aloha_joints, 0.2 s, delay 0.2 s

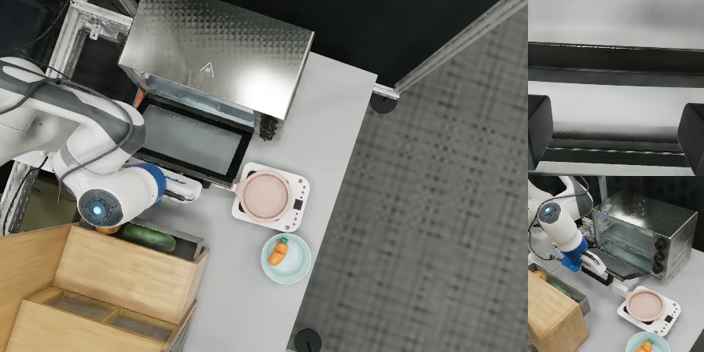R joints -14 -26 8 -166 29 135 109, 331 -5 108, 3 29 -96, -100 4 -2, 46. Camera 565 26 941, -1 4 -100, 95 31 0
[-0.241, -0.459, 0.139, -2.889, 0.513, 2.364, 1.900, 0.57]

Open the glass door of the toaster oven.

[-0.337, -0.492, 0.231, -2.857, 0.387, 2.315, 1.956, 0.57]
